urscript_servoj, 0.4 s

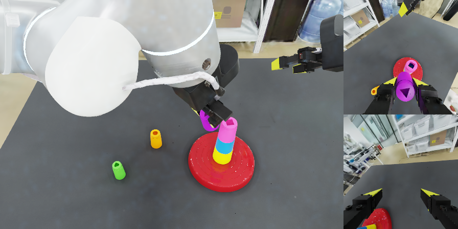R joints 29 -27 -25 122 -13 88 -1, 694 -257 189, 53 53 -66, 34 -85 -40, 85. L joints -27 -43 6 102 41 47 0, 517 -36 203, 23 -28 -93, -77 -64 0, 33. Camera 181 30 592, 66 2 -75, 0 -100 -2
servoj([0.5033, -0.4706, -0.4396, 2.1343, -0.2341, 1.5353, -0.0158]) # right
rq_move(0) # right
servoj([-0.4780, -0.7561, 0.1113, 1.7718, 0.7181, 0.8280, 0.0061]) # left
rq_move(156) # left

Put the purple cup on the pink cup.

servoj([-0.4983, -0.7641, 0.0999, 1.7797, 0.7178, 0.8386, -0.0146]) # left
rq_move(200) # left
